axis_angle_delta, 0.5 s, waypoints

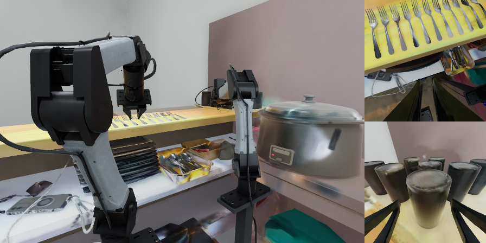R 446 -569 293, 53 -84 -16, -85 -53 0, 97. L 231 91 292, 59 -17 -79, -28 -96 0, 24. Camera -401 311 400, 82 -54 -20, -55 -83 0

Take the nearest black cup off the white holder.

right position: 0.7 -1.6 -0.4; rotation: -0.36 0.66 -0.66 0.7; gripper: 9.8
left position: 0.0 0.0 0.0; rotation: -0.64 0.37 -0.67 0.1; gripper: 2.5
